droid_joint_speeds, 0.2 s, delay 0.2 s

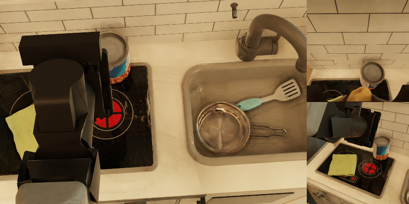R joints -2 95 45 15 -1 -1, 424 -10 126, 82 0 -57, 0 -100 0, 42. Camera 180 -101 811, 29 -2 -96, -7 -100 0

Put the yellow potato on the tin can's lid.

[-0.14, 0.25, 0.18, 0.15, -0.10, -0.05, 1.00]
